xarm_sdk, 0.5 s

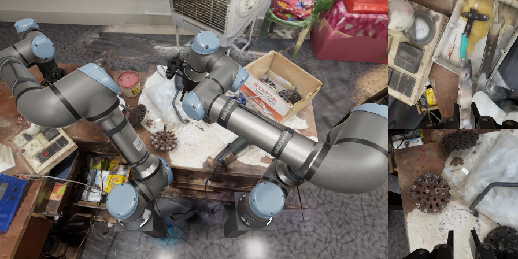R 383 36 301, 8 25 -97, 95 -32 -1, 23. L 529 640 185, -23 0 -97, 91 -35 -21, 16. Camera -187 -4 1056, 49 0 -87, -1 -100 -1
right.set_servo_cartesian([383.2, 35.7, 301.4, -179.6, -15.0, 71.5])
right.set_gripper_position(222)
left.set_servo_cartesian([529.5, 640.1, 184.9, -167.7, 4.5, 70.2])
left.set_gripper_position(155)

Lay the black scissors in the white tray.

right.set_servo_cartesian([383.4, 34.9, 301.3, -179.6, -14.9, 71.5])
right.set_gripper_position(220)
left.set_servo_cartesian([566.6, 775.0, 108.0, -162.6, 0.1, 65.6])
left.set_gripper_position(0)
